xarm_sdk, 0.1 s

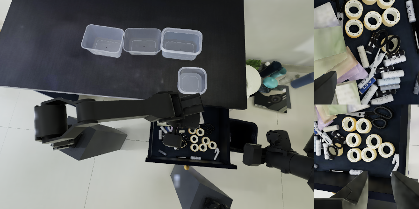R 258 -320 101, 6 38 -92, 34 -87 -34, 19. L 237 -75 46, -3 -40 -91, -97 -20 12, 67. Camera 148 -13 675, 20 10 -98, 44 -90 0
right.set_servo_cartesian([257.8, -319.9, 100.5, -159.5, -10.5, 17.4])
right.set_gripper_position(190)
left.set_servo_cartesian([236.5, -75.4, 45.5, 172.7, -22.8, -75.4])
left.set_gripper_position(661)

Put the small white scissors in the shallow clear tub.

right.set_servo_cartesian([257.7, -320.1, 100.6, -159.6, -10.5, 17.4])
right.set_gripper_position(185)
left.set_servo_cartesian([216.7, -90.3, 8.3, 173.9, -22.9, -94.6])
left.set_gripper_position(662)
